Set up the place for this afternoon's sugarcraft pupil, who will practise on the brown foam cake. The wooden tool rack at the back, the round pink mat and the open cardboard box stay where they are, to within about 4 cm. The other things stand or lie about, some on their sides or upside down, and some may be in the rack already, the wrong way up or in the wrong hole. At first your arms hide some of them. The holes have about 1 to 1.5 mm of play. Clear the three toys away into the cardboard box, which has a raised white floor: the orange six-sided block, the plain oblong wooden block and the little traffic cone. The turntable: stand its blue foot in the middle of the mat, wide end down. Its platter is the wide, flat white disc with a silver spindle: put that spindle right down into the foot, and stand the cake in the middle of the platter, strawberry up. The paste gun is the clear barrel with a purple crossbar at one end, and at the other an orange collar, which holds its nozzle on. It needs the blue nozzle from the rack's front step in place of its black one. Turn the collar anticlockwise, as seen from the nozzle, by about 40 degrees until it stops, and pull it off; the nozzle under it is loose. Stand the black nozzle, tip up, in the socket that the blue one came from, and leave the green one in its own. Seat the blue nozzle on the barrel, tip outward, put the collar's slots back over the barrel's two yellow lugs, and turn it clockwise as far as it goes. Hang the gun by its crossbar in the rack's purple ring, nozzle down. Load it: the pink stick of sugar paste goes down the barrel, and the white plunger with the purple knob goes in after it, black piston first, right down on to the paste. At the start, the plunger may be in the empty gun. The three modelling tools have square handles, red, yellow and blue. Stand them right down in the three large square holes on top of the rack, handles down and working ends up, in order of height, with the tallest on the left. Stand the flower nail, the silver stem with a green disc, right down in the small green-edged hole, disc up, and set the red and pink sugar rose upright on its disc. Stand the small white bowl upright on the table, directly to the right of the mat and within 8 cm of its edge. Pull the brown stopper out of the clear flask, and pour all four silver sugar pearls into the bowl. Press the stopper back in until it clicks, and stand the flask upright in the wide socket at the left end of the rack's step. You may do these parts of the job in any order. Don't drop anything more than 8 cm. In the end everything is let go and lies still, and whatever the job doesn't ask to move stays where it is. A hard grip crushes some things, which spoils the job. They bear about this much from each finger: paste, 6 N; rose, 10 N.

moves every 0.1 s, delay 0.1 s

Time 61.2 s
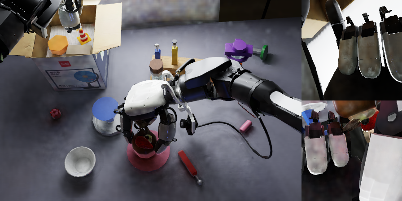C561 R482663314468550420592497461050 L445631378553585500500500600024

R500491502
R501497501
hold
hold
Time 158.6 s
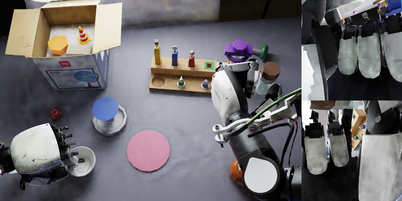C561 R545637335553571546565500424027 L439666299553569451582473550001

L500485500
L500493501
L501497500
L502498499
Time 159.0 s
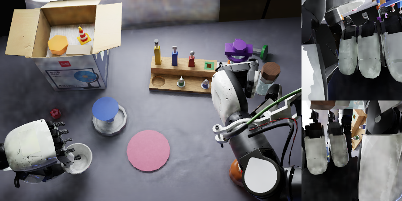C561 R545637335553571546565500424027 L439662300552570451583473550001

L502499499
L502499499
hold
hold
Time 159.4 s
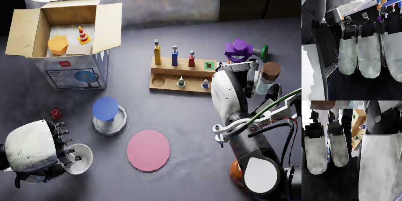C561 R545637335553571546565500424026 L439662299552569451582473550001

hold
hold
L511496491500504499500
L523493482500507499500
L529490476500509499500
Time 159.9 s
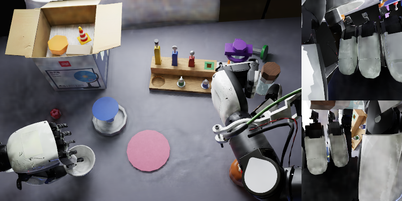C561 R545637335553571546565500424026 L442661297551569449584473548001

L519493483500506499500
L521494488500506499500
L527495489500507500500
L535492487500509499500
